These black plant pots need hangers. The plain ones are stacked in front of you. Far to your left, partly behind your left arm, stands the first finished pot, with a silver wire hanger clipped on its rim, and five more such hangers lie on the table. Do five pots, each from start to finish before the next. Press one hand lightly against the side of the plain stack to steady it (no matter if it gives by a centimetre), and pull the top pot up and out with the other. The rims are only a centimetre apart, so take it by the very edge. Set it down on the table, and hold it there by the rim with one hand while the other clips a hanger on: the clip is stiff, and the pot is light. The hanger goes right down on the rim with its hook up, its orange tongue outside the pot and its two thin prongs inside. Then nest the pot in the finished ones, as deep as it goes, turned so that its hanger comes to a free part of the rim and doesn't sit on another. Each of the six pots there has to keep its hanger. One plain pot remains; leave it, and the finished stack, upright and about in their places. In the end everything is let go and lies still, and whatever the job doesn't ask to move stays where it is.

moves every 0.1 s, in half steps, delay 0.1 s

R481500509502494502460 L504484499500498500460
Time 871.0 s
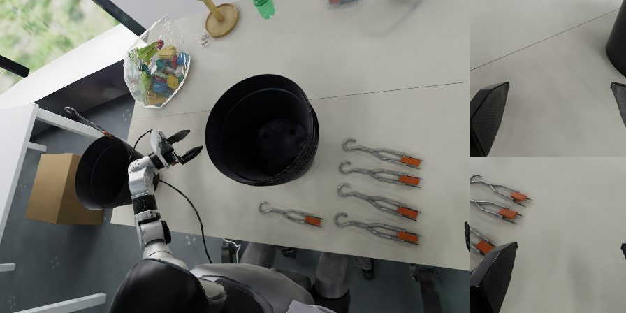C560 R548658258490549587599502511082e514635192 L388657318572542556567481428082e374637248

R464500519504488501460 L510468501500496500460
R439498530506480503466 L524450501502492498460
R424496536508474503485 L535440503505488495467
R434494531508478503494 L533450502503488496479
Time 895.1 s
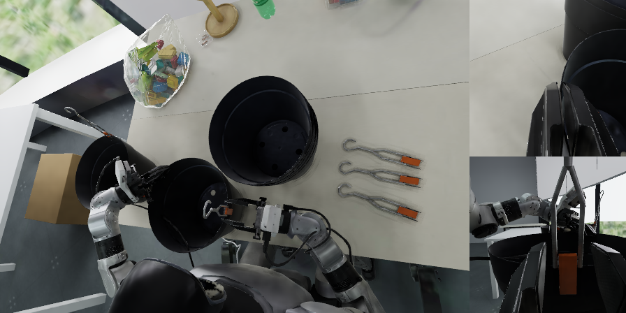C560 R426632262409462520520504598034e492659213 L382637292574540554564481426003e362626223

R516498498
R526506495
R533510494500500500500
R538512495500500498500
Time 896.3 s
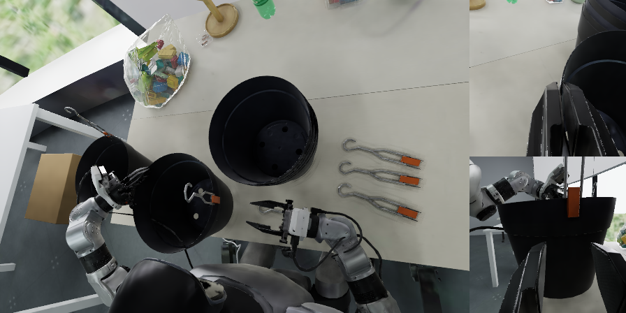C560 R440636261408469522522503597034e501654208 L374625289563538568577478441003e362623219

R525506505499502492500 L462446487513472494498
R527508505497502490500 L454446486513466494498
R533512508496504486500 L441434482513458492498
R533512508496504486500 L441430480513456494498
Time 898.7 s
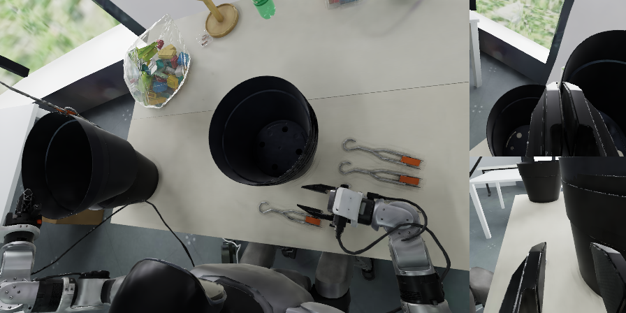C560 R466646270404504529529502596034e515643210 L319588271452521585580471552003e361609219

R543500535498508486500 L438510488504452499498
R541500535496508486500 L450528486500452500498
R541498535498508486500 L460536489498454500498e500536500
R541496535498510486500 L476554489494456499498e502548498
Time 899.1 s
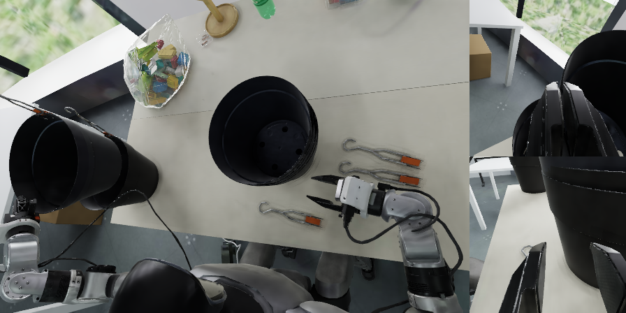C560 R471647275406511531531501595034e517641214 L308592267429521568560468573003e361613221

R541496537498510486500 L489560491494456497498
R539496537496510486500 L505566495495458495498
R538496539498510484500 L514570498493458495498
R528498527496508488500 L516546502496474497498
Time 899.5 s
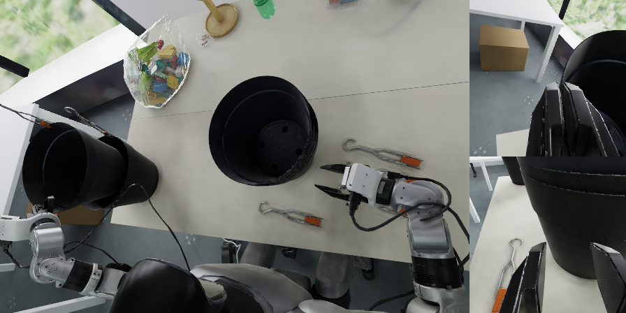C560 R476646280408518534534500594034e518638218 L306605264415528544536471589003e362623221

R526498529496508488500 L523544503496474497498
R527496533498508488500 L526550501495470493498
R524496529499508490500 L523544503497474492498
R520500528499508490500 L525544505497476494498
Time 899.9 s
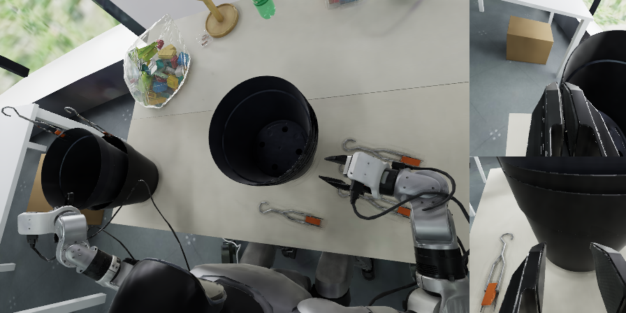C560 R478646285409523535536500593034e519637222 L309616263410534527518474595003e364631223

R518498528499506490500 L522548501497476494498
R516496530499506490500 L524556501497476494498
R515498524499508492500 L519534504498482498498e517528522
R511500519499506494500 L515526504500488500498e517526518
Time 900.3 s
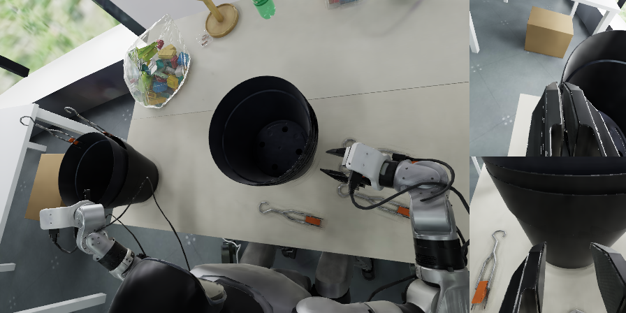C560 R479647288411527536537500593034e519636225 L313626263409540513504477597003e367636225

R506498517501506496500 L509520505502494502498
R504496518501506496500 L506520503500496502498
R504496518501506496500 L507512505
R504494516503504496500 L504510503
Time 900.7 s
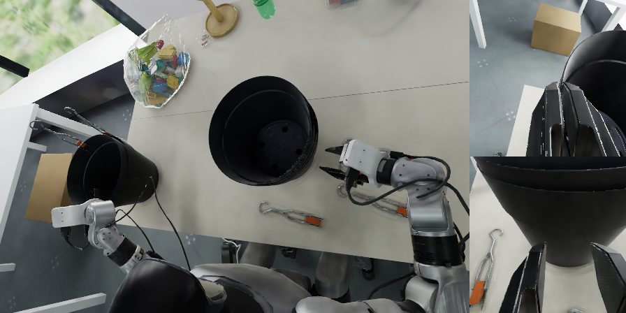C560 R478648289412529536538501592034e519636226 L314631263409541509500477597003e369640227

R504494514504504497500 L504510503502496502498
R506494513504504497500 L504510503e512514513
R506492513504504497500 L504510503e514516514
R506492513504504497500 L504508501
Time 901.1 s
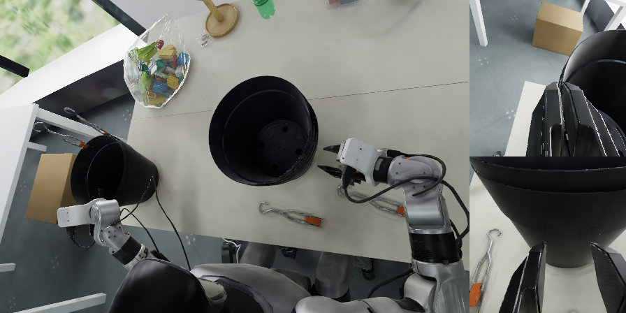C560 R477648290412530536538501592034e518636227 L315634263409541508498477597003e371642227

R508492513504504497500 L504504501
R510492511 L504504503
R511492511504504497500 L503504504
R511492509504506499500 L503504504
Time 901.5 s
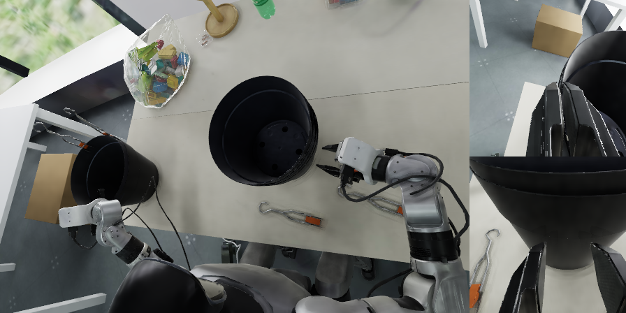C560 R477648291412531536538501592034e518636228 L315634263409540508498476597003e372644228

R511492509504506499500 L503504504
R509490509 L503504504
R507494505 L503504504
R504498503 L503504504
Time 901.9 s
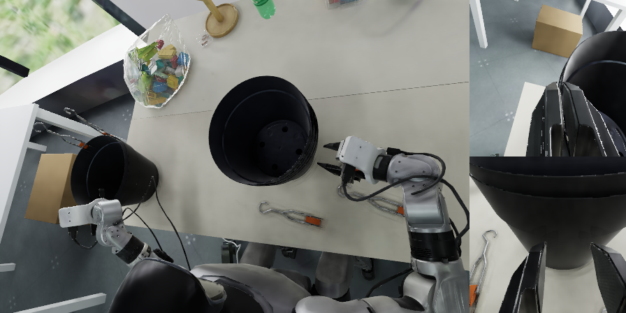C560 R478647292413530538540499592034e518636228 L315634263409540508498476597003e372644228

L502504502
L502504502
L502504502
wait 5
L500502502500500498515
L500502502500500498515
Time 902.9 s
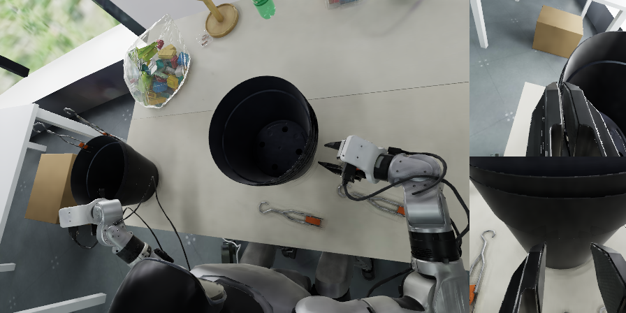C560 R478647292413530539540499591034e518636228 L315634263409540507497476597004e372644228

L500502500500500500512
hold
hold
hold
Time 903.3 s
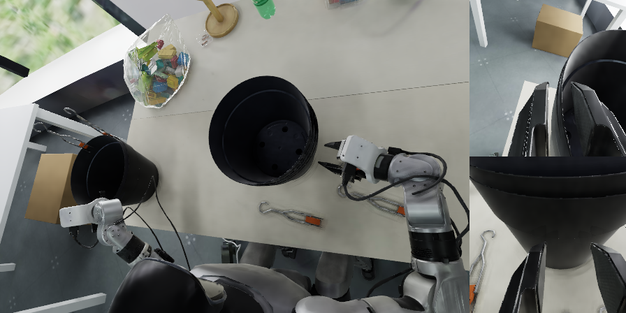C560 R478647292413530539540499591034e518636228 L315634263409540508497475597016e372644228

hold
L510478499497504504500
L518458496495510507500
L540444497496524515500
L556436499501534522500
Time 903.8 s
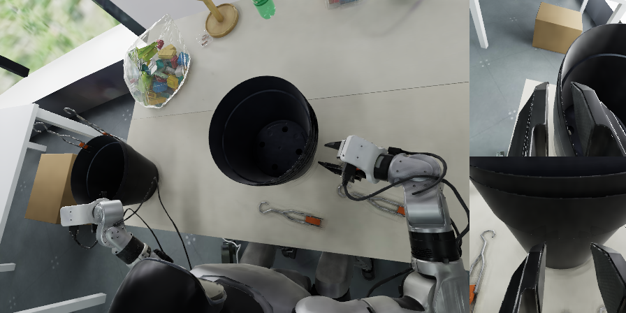C560 R478647292413530539540499591034e518636228 L318633263409540510502480598016e372644227

L572448511503542524500
L579456520505544522500
L581464530505544520500
L579470536504544516500
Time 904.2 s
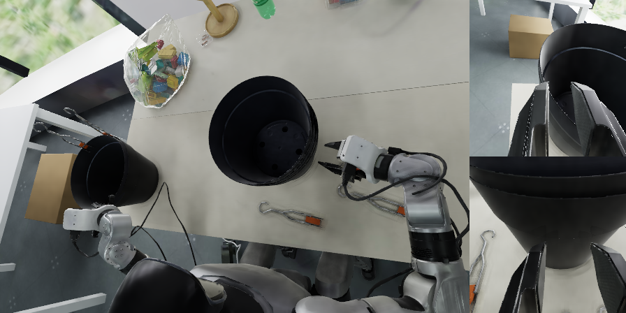C560 R478647292413530539540499591034e518636228 L329627265410531532527482594016e372645221

L556476527504532512500
L555482531503530508500
L559486537503532508500
L557488535503530506500e490484483
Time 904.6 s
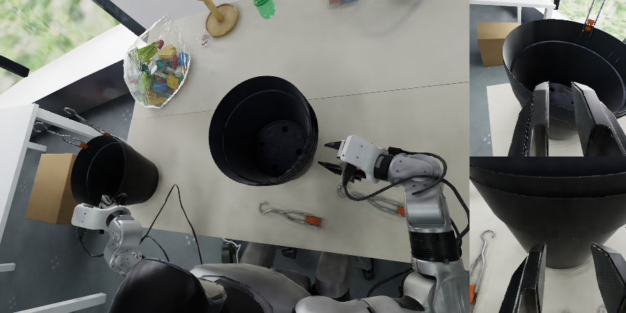C560 R478647292413530539540499591034e518636228 L340624270418526551548483586017e373645219

L560490540503530506500e484478484
L563488546503530504500
L561488548504530501500
L561490548502532502500
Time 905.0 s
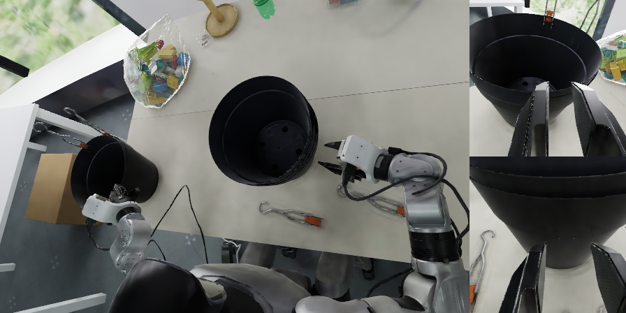C560 R478647292413530539540499591034e518636228 L350624278428525565564485576016e371643218

L561492548502532500500e479472511
L561490548502530500500e475466511
L561492548500530500500
L563492552502532498500
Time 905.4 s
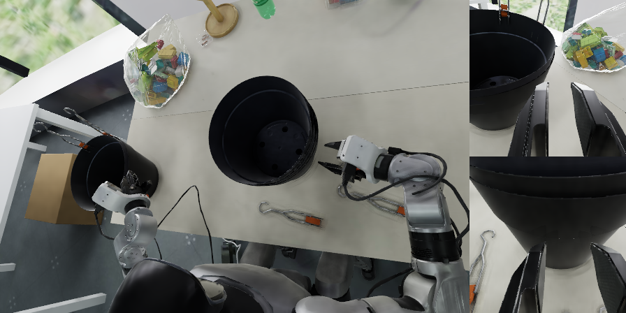C560 R478647292413530539540499591034e518636228 L360624286442526578577486562017e368639221

L559494549500530498500
L559494549498528498500e484468530
L561496550498530498500e482462533
L557494547500528498500
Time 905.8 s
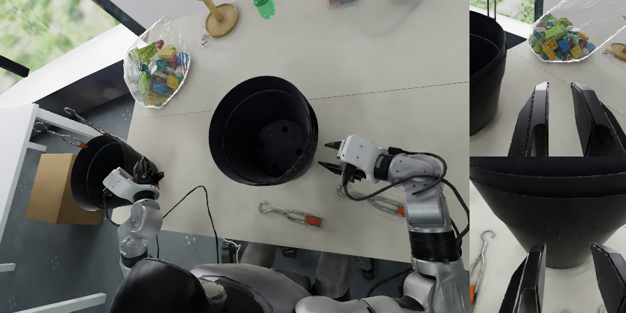C560 R478647292413530539540499591034e518636228 L372624295459528587588486546016e366635227

L557494547499528494500
L559490549497530496500
L552490544498528498500
L554494543498528498500
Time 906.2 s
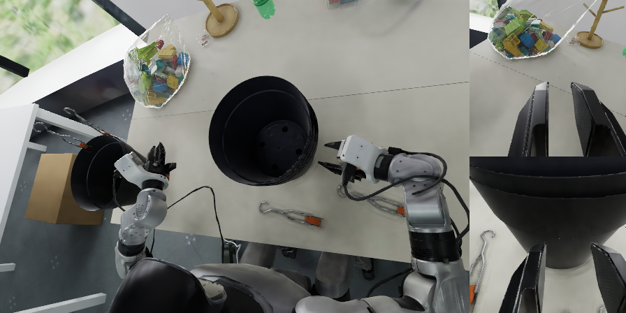C560 R478647292413530539540499591034e518636228 L384624303478530593595485527017e365631233

L558492545498530498500
L552490540498526498500
L553492535496528499500
L559490537496532499500
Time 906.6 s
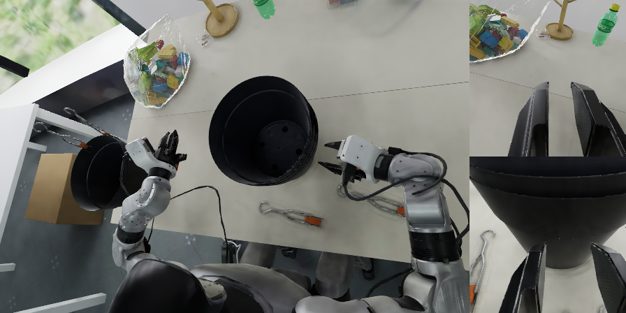C560 R478647292413530539540499591034e518636228 L394624310497533594598485509016e366627240

L549486532498526498500
L550490530498528498500
L558486529498532498500
L546482524500526500500
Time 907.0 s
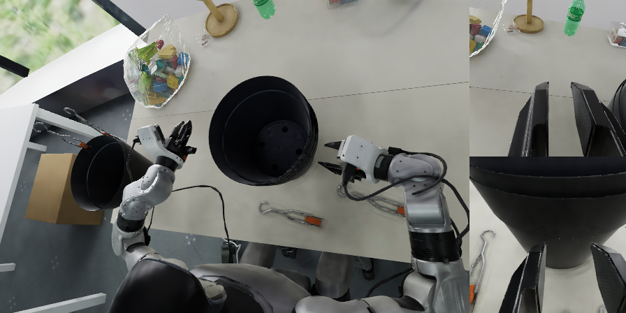C560 R478647292413530539540499591034e518636228 L405623316516536592598483490017e367624246

L541486517498524500500
L540484513498524498500e521502534
L544476514499524496500e525504537
L526480511500514498500
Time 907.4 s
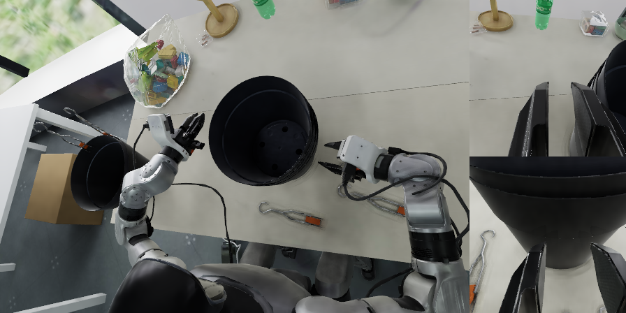C560 R478647292413530539540499591034e518636228 L415623318533540586594482472017e370623252

L513478508502510502500
L515476506504510499500
L519474506506512497500
L513474506506508497500e514504516
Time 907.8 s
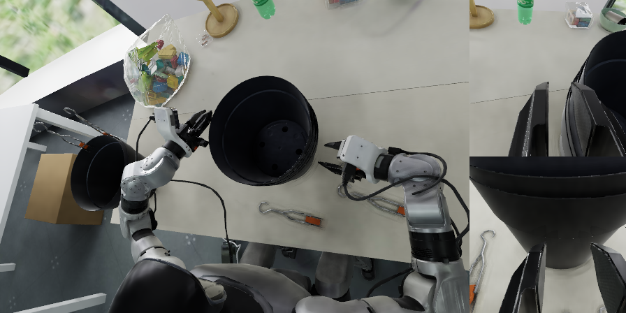C560 R478647292413530539540499591034e518636228 L420623319540542581592481465017e373623256

L509474507506506497500e517506518
L509470505506506497500
L505470505506506497500
L507468507506506497500
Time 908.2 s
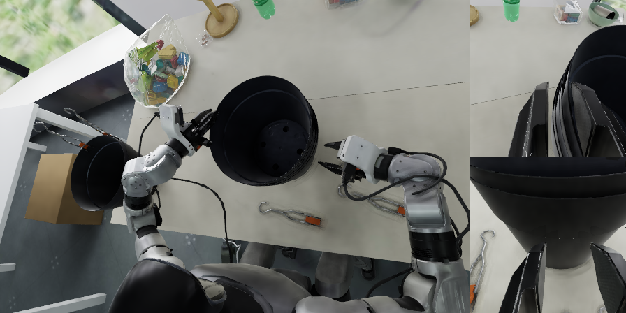C560 R478647292413530539540499591034e518636228 L423623319546543578589480459017e375624258

L503472508506502497500
L497476506506498497500e507500507
L493476507508498497500
L491472507510496497500
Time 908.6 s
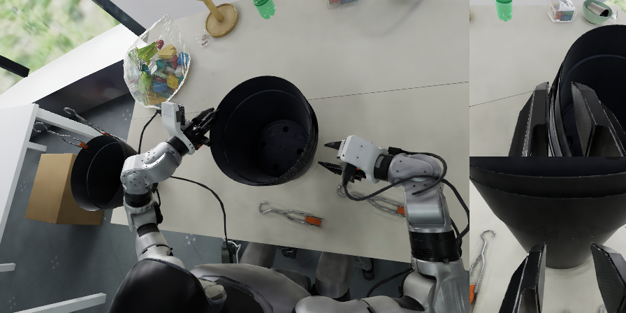C560 R478647292413530539540499591034e518636228 L425623319549544575587479456017e376624259

L489472510510494497500
L491474507508496497500
L495476505506498497500
L496482503
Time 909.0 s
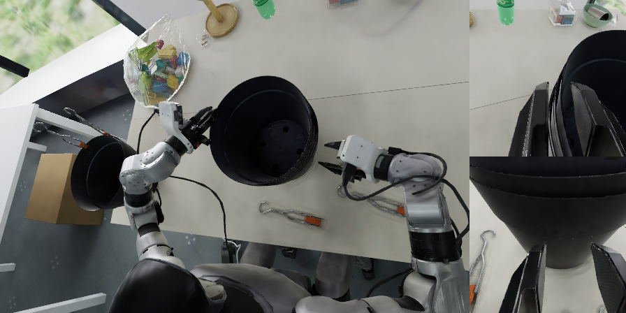C560 R478647292413530539540499591034e518636228 L424621319548542577588480456017e377624260

L496492503
hold
hold
hold
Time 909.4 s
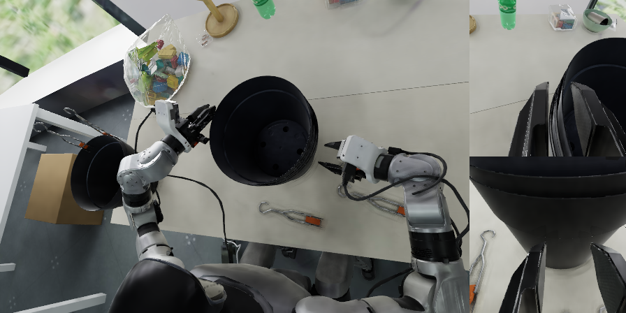C560 R478647292413530539540499591034e518636228 L424619320548541578588480457017e377624260

hold
R494500503 L504508497502500498500
R488500504 L504516497503500496500
R486500504 L506518497505500495500
R486502502 L506508499
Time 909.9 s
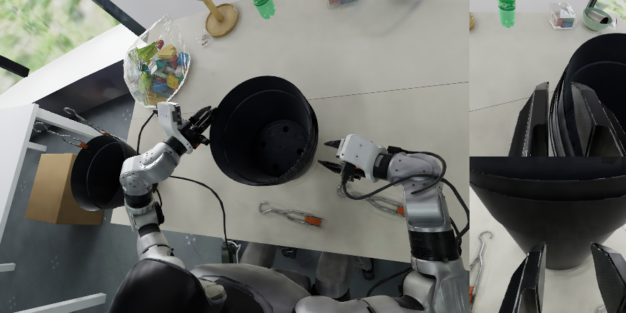C560 R478647293413530540541499591034e518636228 L424622319548540578588479457017e377626259

R486502502 L506506499
R484502502 L504512499e512526500
R484502502 L504516497e514528500
R486502502 L500510498
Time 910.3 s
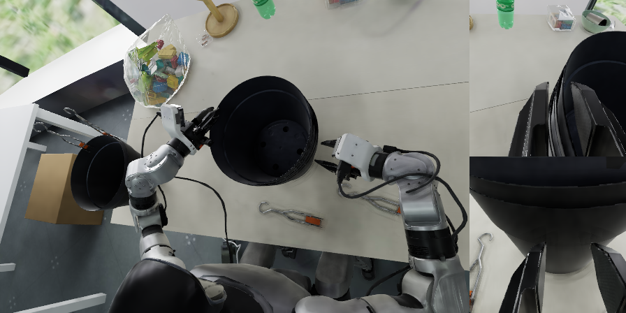C560 R476647293413530539541499591034e518636229 L425623319549538578587478456017e377628258

R486502502 L496504499
R490502501
R492502499 L502504498
R494502499 L502504498500500500483
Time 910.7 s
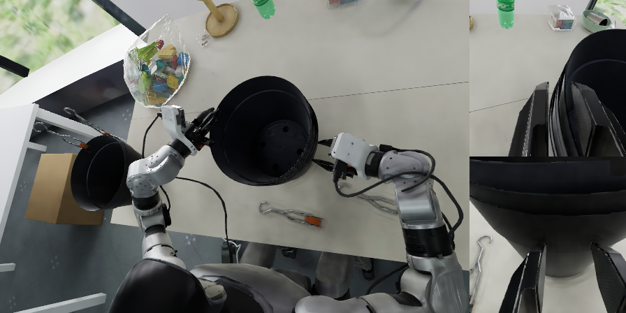C560 R475647294413530539541499591034e518636229 L424624319549538579587479456017e378630258

R496502499 L502504500500500500483
R496504499 L502502500500500500493
R496502499
R496502499
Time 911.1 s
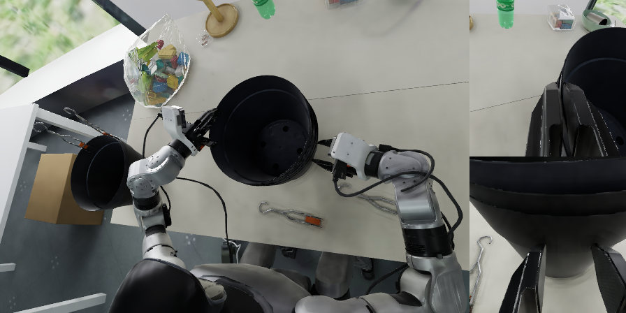C560 R475647294413530539541499591034e518636229 L425624319549538579587479456003e378630258

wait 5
L500480500
L500458500502502498497
L494432503503504494497
L490420503507506489497
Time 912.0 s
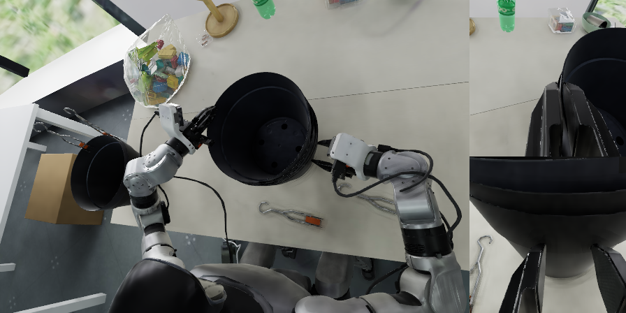C560 R474647294413530539541499591034e517636229 L425620320549537579587480456003e378628260

L487418506506508487497
L488434504506508487497
L486444502506506487497e508484511
L486450500506506487497e509492509
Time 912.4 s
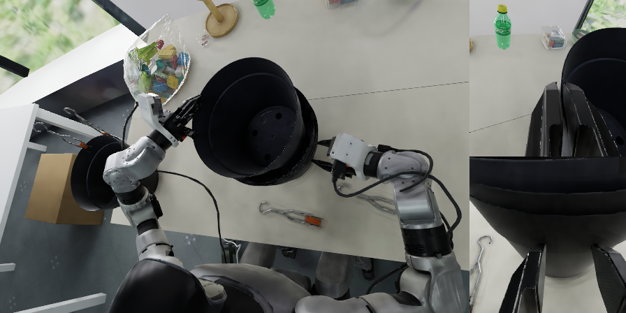C560 R474647294413530539541499591034e517636229 L423608321554531578584477452003e378621262

L484450502508506487497
L482458502507504489497
L486466502507504491497
L488468502505504493497
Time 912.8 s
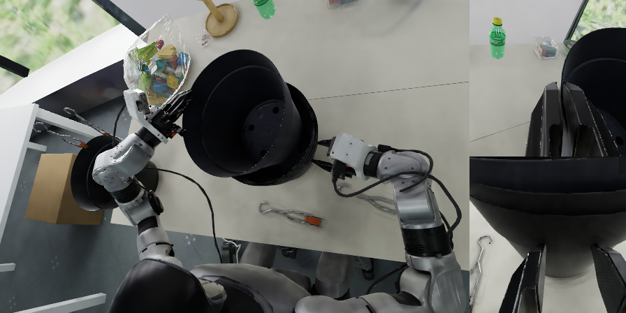C560 R474647294413530539541499591034e517636229 L421602321558525577581473448003e379620263

L490472499505502495497
L492472499505502493497
L492474499505502493497
L492472499505504493497
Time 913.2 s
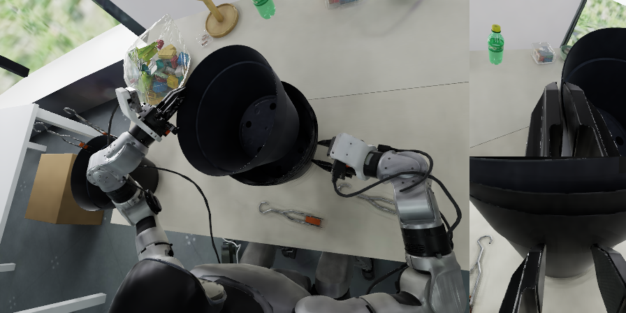C560 R474647294413530539541499591034e517636229 L420599322560522577579472446003e379619263

L492478499503502496497
L496486499
L498490498
L498490498
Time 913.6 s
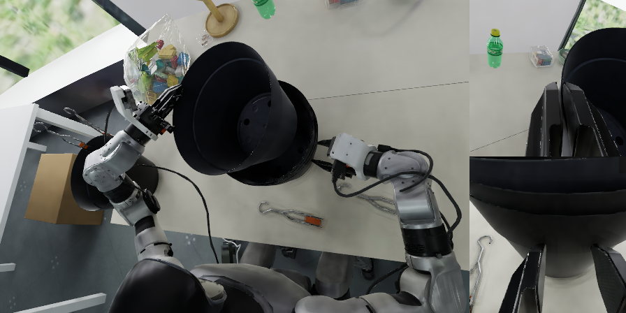C560 R474647294413530539541499591034e517636229 L419597322561521577579471446003e379618263

L498490498
L498490498
L500492498
L500494498
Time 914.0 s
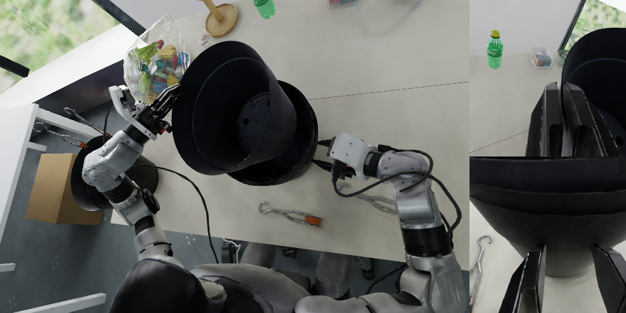C560 R474647294413530539541499591034e517636229 L419596322561520577578471445003e379618263

hold
hold
hold
hold
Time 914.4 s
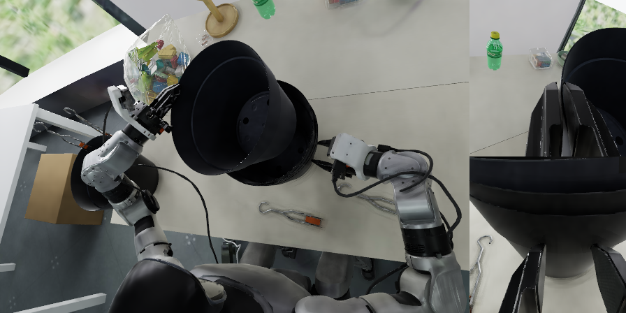C560 R474647294413530539541499591034e518636229 L419596322561519577578471445003e379617263

hold
R511496489497500496500 L488472498505504493497
R521492475497500494500 L473446495510508487497
R519490477 L475454497508506487497
R507488475497502494500 L469458492506506487497
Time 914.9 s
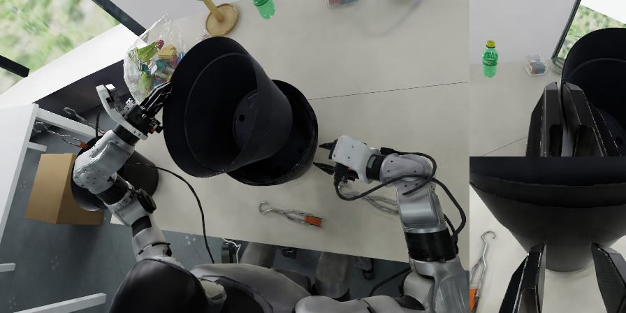C560 R476647291414533538540499592034e519635227 L417590321564513575575469442003e378615262

R498492468495502491500 L465454482508508487497
R497494460492504487500 L451438478510508485497
R496492472495502491500 L466458486507506489497
R490496473494502489500 L461472479505506491497
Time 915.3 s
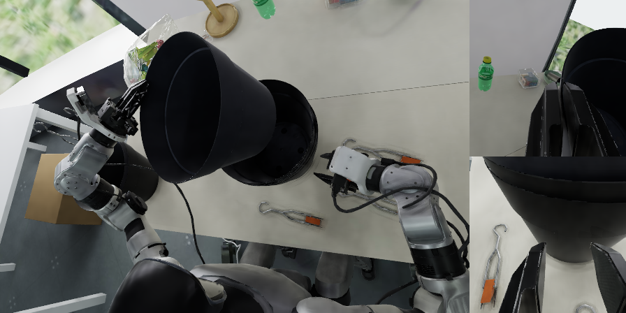C560 R476647285416539537540500592034e521632223 L410580318568503573570467437003e375611260

R488502467494502487500 L451484468505508491497
R484506458492502483500 L436478458507508491497
R478506458491502481500 L436492456507508493497
R476508459489502477500 L435508454505508495497
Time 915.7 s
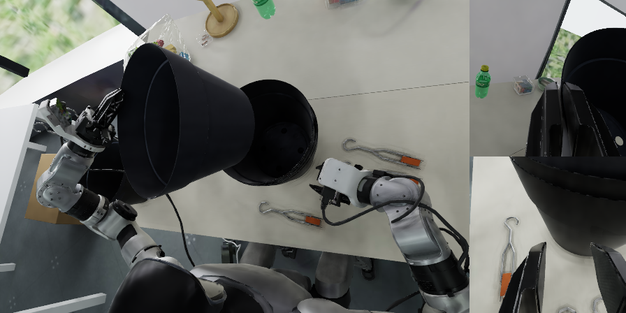C560 R473647279419547535540500592034e523629219 L401576312571496570565466432003e371609254

R479512464489502479500 L447514463504506497497
R481518464487500478500 L450514458506508499497e475504447
R479520464489500475500 L448522456504508501497e477508447
R486520470489500479500 L457518465
